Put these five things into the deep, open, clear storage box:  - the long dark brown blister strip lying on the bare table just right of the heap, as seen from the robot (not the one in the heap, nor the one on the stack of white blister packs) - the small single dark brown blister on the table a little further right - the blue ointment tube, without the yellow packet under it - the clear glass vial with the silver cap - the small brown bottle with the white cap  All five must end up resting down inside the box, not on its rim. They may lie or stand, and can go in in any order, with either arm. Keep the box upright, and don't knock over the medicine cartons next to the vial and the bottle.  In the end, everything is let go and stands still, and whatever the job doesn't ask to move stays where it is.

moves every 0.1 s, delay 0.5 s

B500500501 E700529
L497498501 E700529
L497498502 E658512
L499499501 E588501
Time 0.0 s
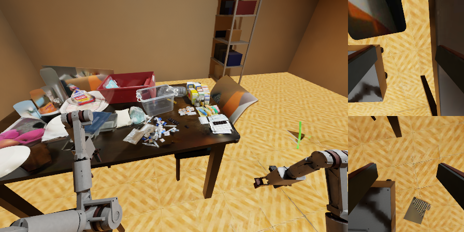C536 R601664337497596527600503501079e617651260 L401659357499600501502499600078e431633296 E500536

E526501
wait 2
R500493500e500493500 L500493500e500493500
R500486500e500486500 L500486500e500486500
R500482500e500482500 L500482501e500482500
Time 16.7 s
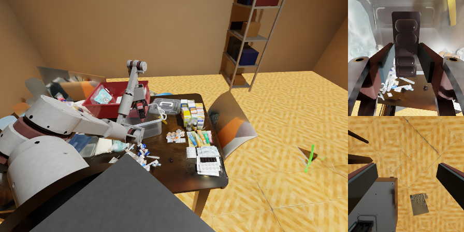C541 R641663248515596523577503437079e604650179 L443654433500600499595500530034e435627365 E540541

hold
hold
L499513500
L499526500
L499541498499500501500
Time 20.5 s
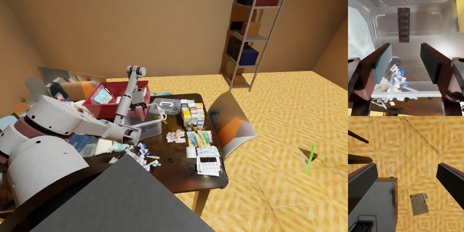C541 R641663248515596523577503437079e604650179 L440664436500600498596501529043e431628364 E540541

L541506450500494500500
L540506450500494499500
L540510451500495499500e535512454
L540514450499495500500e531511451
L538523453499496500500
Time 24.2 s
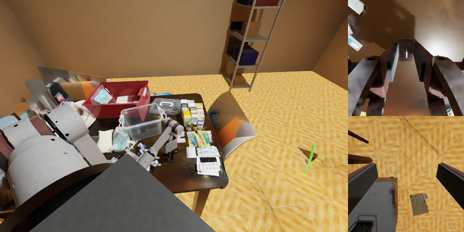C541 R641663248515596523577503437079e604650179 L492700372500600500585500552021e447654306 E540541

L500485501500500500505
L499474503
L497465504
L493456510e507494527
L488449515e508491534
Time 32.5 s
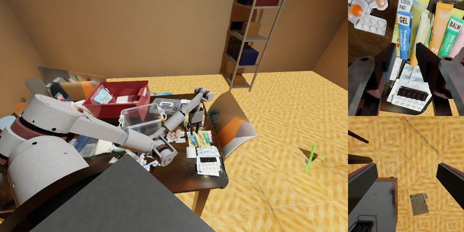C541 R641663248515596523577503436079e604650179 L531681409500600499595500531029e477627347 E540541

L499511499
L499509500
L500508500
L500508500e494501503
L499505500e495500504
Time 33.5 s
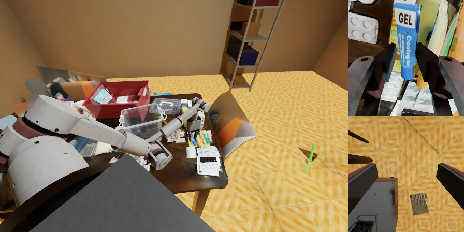C541 R641663248515596523577503436079e604650179 L529698409501600499596500528029e471632346 E540541

L501499500500500500495
L501499500500500500490
L500500500500500500490
L500500500500500500490
L500499500500500500491
L500499500500500500492
L500500500500500500493
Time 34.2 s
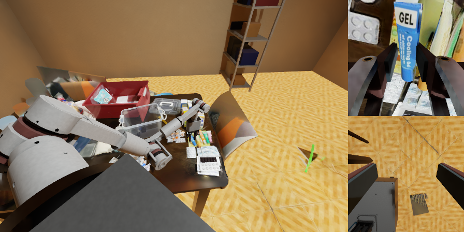C541 R641663248515596523577503436079e604650179 L529699408500600498596500528024e471632346 E540541

L500500500500500500495
L500499500500500500495
L496493500500500500505
L493487499
L494475499
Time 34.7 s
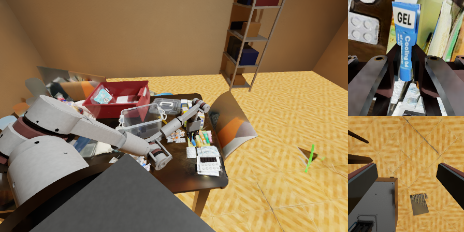C541 R641663248515596523577503436079e604650179 L529699408500600499596500528013e471632346 E540541

L495466500
L496454501
L497445501
L491440504
L484438507
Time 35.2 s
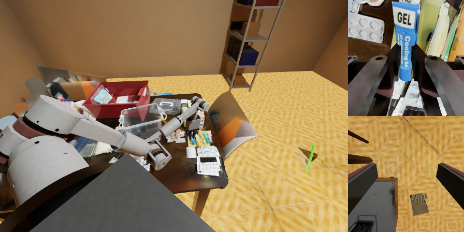C542 R641663248515596523577503436079e604650179 L527695408500600499596501528013e471632346 E540541

L472446513
L461453518
L450468522
L444480525
L440493526
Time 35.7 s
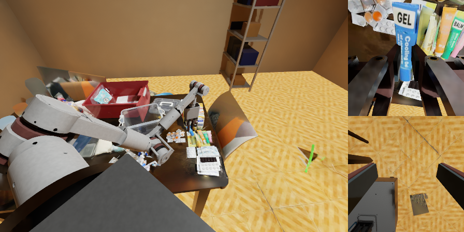C542 R641663248515596523577503436079e604650179 L522669408499600498596501528013e472627351 E540541

L440500526
L439503526
L438504526501498500500
L438504526
L439504525
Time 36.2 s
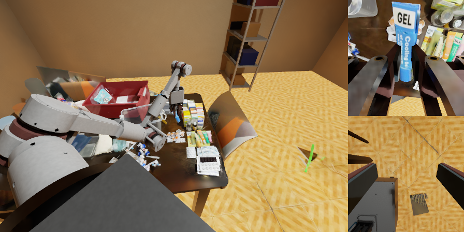C542 R641663248515596523577503436079e604650179 L499651419500600499596500527013e463623361 E540541

L446503523
L452503520
L462502515
L470502512
L484501506e496497502
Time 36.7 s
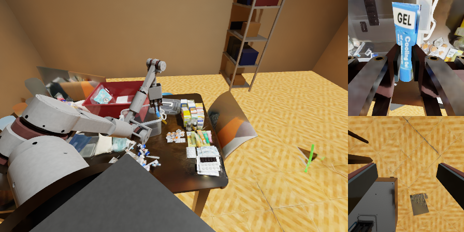C542 R641663248515596523577503436079e604650179 L471652431501600500596499528013e444624367 E540541

L495499502e502498501
hold
hold
hold
hold
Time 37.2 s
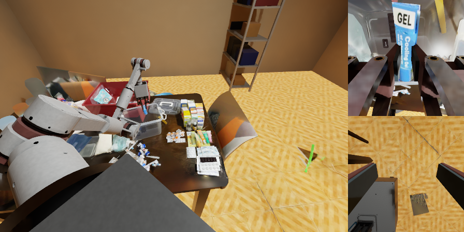C542 R641663248515596523577503436079e604650179 L448654440501600500596499529013e430622370 E540541

L500513500
L501527500
L501543499499500501500
L501552499498501501500
L501553498
L501551498
L500545498
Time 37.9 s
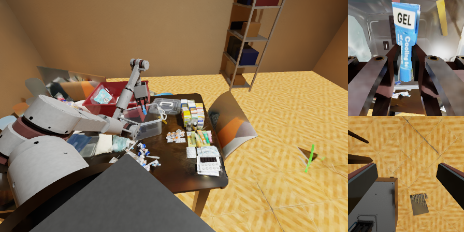C542 R641663248515596523577503436079e604650179 L447656441501600500596499529013e430622370 E540541

L499539498
L500531498
L500526498
L500518499
L499513499
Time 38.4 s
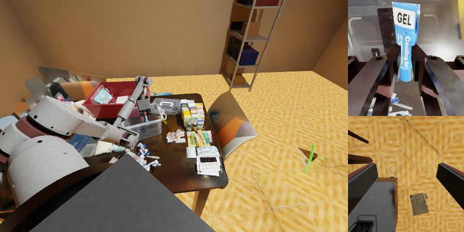C542 R641663248515596523577503436079e604650179 L448681441501600499596500529013e428629363 E540541

L500506500500500500519
L500501500500500500519
L500500500500500500514
hold
hold
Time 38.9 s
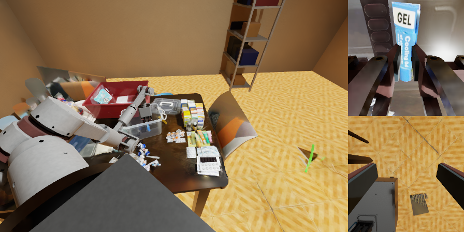C542 R641663248515596523577503436079e604650179 L448697441500600498596500529013e428633359 E540541

hold
hold
hold
hold
hold
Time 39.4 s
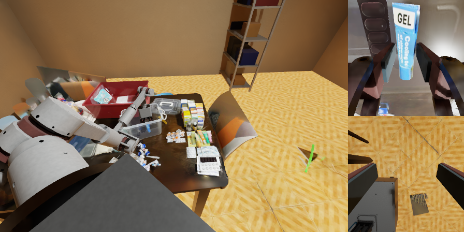C542 R641663248515596523577503436079e604650179 L448698441500600498596500529030e428633359 E540541

hold
L500489500
L500480500
L500466501
L500456501
L501445502
L501439502
L509437502502501499500
L517439500502503499500
L537455496504508499500
L553470494505513499500
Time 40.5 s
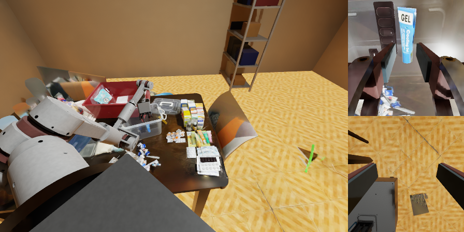C542 R641663248515596523577503436079e604650179 L447684440499600497596501528030e429630362 E540541

L562485491506517499510
L563493491507519499510
L564497489507520499524
L564498489507521500519
L564501490507521500513
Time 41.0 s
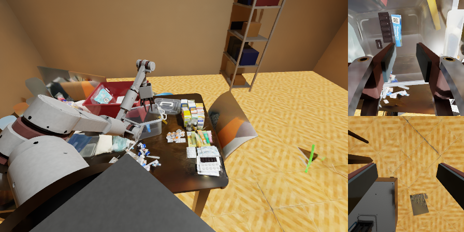C542 R641663248515596523577503436079e604650179 L458656439501600501598499520030e435623369 E540541

L564504491507521499500e524502491
L560514493506518499500e521504490
L557522495505516499500
L542529499504512500500
L529534503503508500500
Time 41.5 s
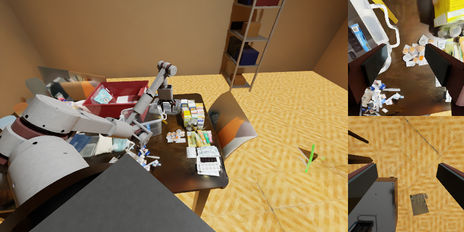C542 R641663248515596523577503436079e604650179 L491653434504599513599498484055e447624366 E540541

L516532504501504500500
L507526503
L502514502
L500504500
hold
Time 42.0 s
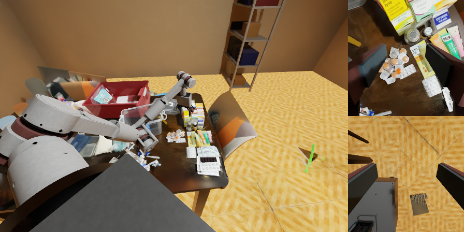C542 R641663248515596523577503436079e604650179 L519663433512597521590499456056e455625363 E540541

hold
L502510499500502501500
L503521498500504501500
L504527498500505501500
L504529500500505500500
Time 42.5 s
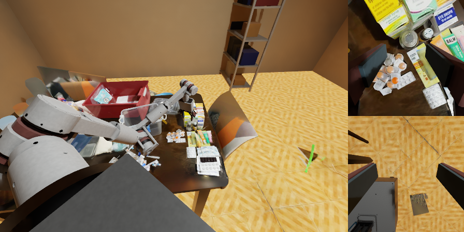C542 R641663248515596523577503436079e604650179 L522671435512597521589499455056e455627361 E540541

L503523502
L502516503
L502510503
L502508503
L502507504
L502507504
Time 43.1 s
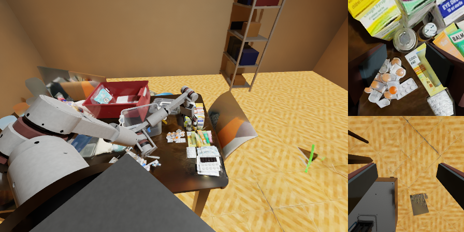C542 R641663248515596523577503436079e604650179 L524683435513597521586500448056e454629360 E540541

L501503502
hold
hold
hold
L500500500500500500495
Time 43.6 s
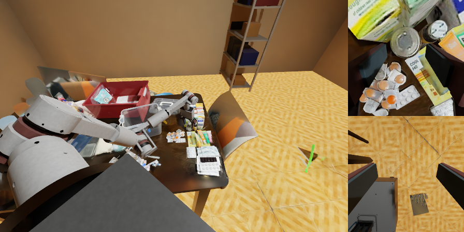C542 R641663248515596523577503436079e604650179 L525689436513597521586500448056e454629359 E540541

L500499500500500500495
L500499500500500500495
L500500500500500500490
L500500500500500500490
L500500500500500500490
L500500500500500500490
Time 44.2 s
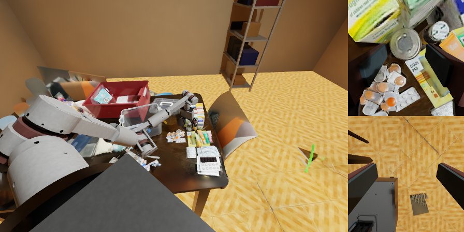C542 R641663248515596523577503436079e604650179 L525690436513597521586500448056e454629359 E540541

L500499500500499500495
L500499500500500500495
L499493498500500500495
L498486497500500500505
L497474495
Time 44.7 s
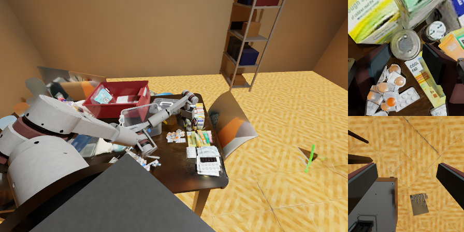C542 R641663248515596523577503436079e604650179 L526689437513597521586500448048e454629360 E540541

L496465493
L496454493
L496445493
L493438495500505500500
L488436496500510500500
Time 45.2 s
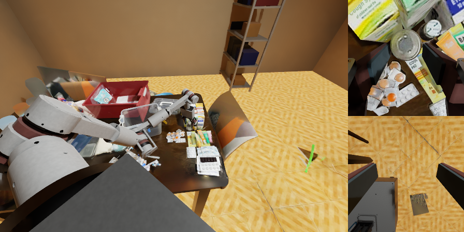C542 R641663248515596523577503436079e604650179 L525687436513597521585500448047e454629360 E540541

L471444502501515499500
L457453506501518499500
L443470512501518500500
L438484515500520500500
L434490516500520500500
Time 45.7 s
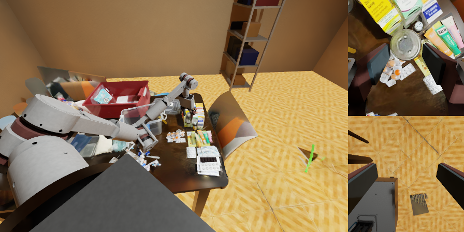C542 R641663248515596523577503436079e604650179 L522663431513597519583500445047e455625364 E540541

L434492516500519500500e452492506
L434496516500517500500e455493503
L435499516500515500500
L441504514500510500500
L448507512500506500500
